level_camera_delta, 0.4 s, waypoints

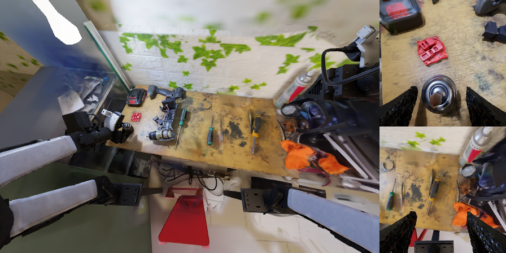R 353 265 227, 2 90 44, 100 1 -7, 71. L -331 529 264, 34 71 61, 87 0 -49, 67. Camera 561, -3 89 45, 100 3 0

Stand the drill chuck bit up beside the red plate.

R500500500500500500499 L508399486495482501501
